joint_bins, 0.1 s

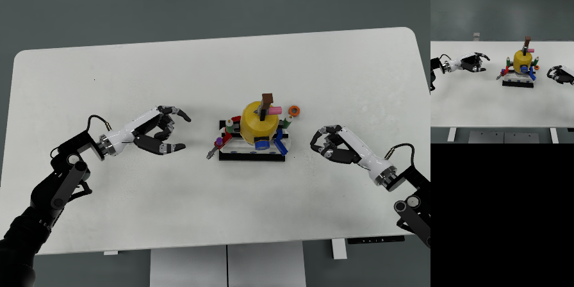R joints 24 -43 35 79 -56 3 18, 418 -192 118, 10 99 -3, 99 -10 -12, 0, tips -41 136 183, -46 161 203, -49 122 152, -69 128 142, -89 134 133. L joints -39 28 -37 -58 47 -34 -19, 438 95 155, -16 -98 13, 98 -17 -11, 57, tips 37 85 198, 40 173 210, 44 111 155, 65 115 148, 87 119 142. Camera 158 27 959, 30 0 -95, 0 -100 0

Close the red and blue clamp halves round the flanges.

128 132 127 126 127 127 129 0 128 128 128 128 128 128 128 128 128 128 128 128 128 128 128 125 124 131 138 133 122 123 155 128 128 128 128 128 128 128 128 128 128 128 128 128 128 128
